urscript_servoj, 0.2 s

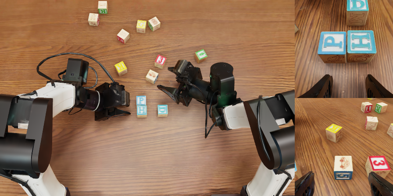R joints 14 111 34 47 -43 -21, 367 -40 63, 46 82 -34, 87 -49 1, 61. L joints -6 109 49 -21 51 79, 292 82 23, 1 -79 -61, -100 -1 0, 33. Camera 33 25 893, 31 -1 -95, -2 -100 0
servoj([0.2402, 1.9288, 0.6005, 0.8257, -0.7459, -0.3622]) # right
rq_move(96) # right
servoj([-0.1110, 1.9090, 0.8558, -0.3584, 0.8815, 1.3724]) # left
rq_move(170) # left

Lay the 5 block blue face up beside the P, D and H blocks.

servoj([0.2626, 1.9847, 0.6249, 0.8685, -0.7239, -0.3489]) # right
rq_move(93) # right
servoj([-0.1110, 1.9090, 0.8558, -0.3575, 0.8816, 1.3724]) # left
